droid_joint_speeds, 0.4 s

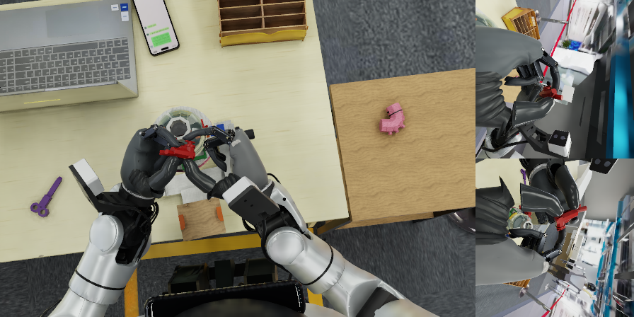R joints -10 -3 45 -110 18 -17 7, 323 7 424, 27 94 19, 96 -29 5, 24, tips 66 97 113, 67 125 144, 46 91 76, 21 106 83, 1 113 79. L joints -8 -5 -34 -98 23 -8 -16, 321 29 443, -14 -79 60, -99 17 -1, 12, tips 58 -114 89, 55 -130 121, 32 -104 59, 13 -114 66, -8 -116 61. Camera 140 -43 1233, 20 -2 -98, -12 -99 0

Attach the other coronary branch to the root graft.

[0.00, 0.00, 0.01, 0.00, 0.01, -0.01, 0.00, 1.00, 0.000, 0.000, 0.000, 0.000, 0.000, 0.000, 0.000, 0.000, 0.000, 0.000, 0.000, 0.000, 0.000, 0.000, 0.000, -0.01, 0.00, 0.00, 0.00, 0.01, -0.02, 0.00, 0.77, 0.001, 0.008, 0.016, 0.001, -0.005, 0.002, 0.000, 0.000, 0.000, 0.000, 0.000, 0.000, 0.000, 0.000, 0.000]
